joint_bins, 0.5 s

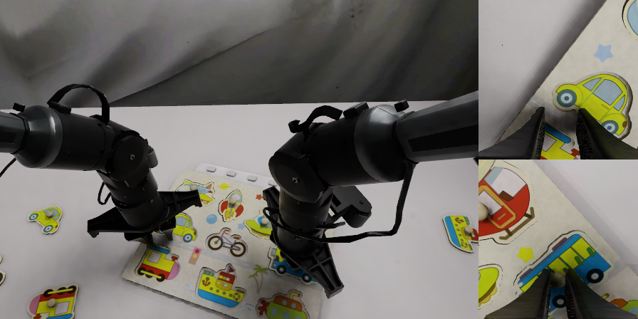R joints 38 105 -57 -10 43 110, 272 -107 36, 15 -3 -99, -89 -44 -12, 11. L joints -24 113 -64 1 38 -48, 319 110 29, 14 -6 -99, 27 -96 9, 25. Camera 6 -37 477, 74 3 -67, 1 -100 -3

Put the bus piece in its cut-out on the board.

129 128 129 126 126 130 67 128 127 128 128 127 127 65
